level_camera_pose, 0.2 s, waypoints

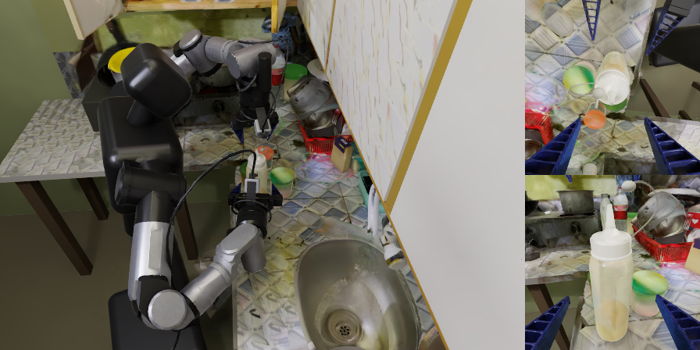R -26 819 802, 3 13 99, 100 0 -3, 103. L -28 694 882, 1 100 0, -97 1 -23, 79. Camera 986, 0 69 72, 100 1 0
R494705450503513599600500497103 L493673470501600500403501477079

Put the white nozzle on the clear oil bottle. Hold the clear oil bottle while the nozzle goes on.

R493704450503512599600500497103 L493672470501600500403501477080
